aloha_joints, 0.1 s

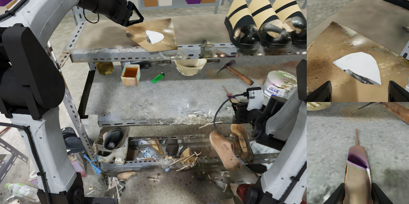R joints -23 118 29 62 -32 -14, 404 -303 12, 90 20 -38, 21 -98 -2, 28. L joints -3 111 119 -48 37 27, 501 101 330, 58 -64 -51, -74 -67 -2, 60. Camera -90 1 558, 67 6 -74, 5 -100 -3
[-0.057, 1.931, 2.074, -0.831, 0.649, 0.478, 0.61, -0.401, 2.054, 0.505, 1.082, -0.565, -0.243, 0.28]

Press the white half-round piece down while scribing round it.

[-0.057, 1.931, 2.065, -0.828, 0.648, 0.479, 0.61, -0.398, 2.067, 0.519, 1.087, -0.572, -0.246, 0.00]
